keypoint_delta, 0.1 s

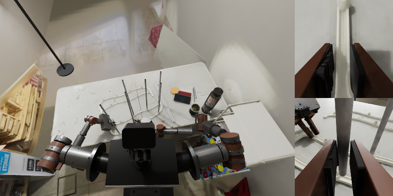R -142 1250 519, -75 36 55, 60 1 80, 12. L -350 1344 537, 53 83 18, 31 1 -95, 15. Camera 1366, -2 85 52, 100 3 0

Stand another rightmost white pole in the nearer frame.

R497501500503500504497500496 L500500500498500507502500493
